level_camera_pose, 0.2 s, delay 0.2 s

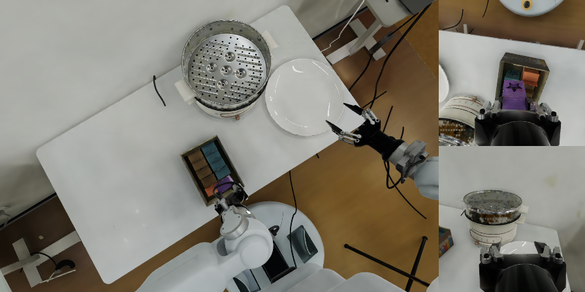R 347 791 202, -58 45 67, 71 -12 69, 71. L 13 842 -17, -12 92 37, -81 12 -57, 45. Camera 1059, -1 99 13, 100 1 0
R587698300442545567571488569071 L503711246488592537419512443045

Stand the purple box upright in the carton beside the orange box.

R587698300442546567571488569072 L508715245481591536412500453042
